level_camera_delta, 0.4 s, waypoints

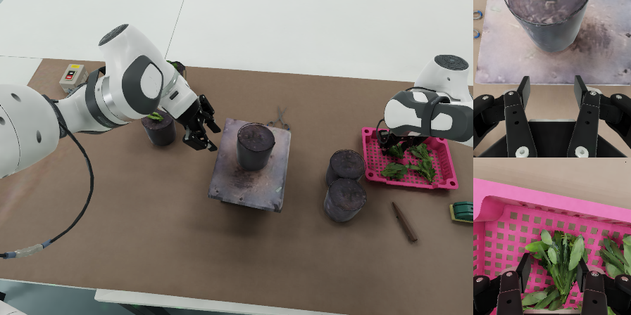R 467 848 577, 0 100 0, 100 0 6, 50. L -62 693 511, 49 87 -7, -14 0 -99, 56. Camera 864, -1 84 55, 100 1 0

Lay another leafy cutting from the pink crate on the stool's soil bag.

R500497499500500500476 L500500500500500500501
